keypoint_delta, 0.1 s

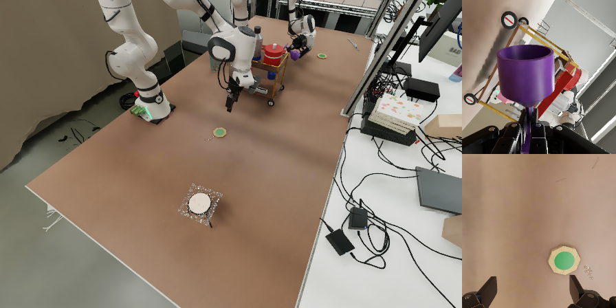R -2 637 774, -16 99 1, -37 -5 -93, 88. L 381 623 1340, -64 -5 -77, 45 -83 -32, 9. Camera 780, -1 80 60, 100 1 0

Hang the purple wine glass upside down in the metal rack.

R457555465463497502536504487 L430500461510480499507453497
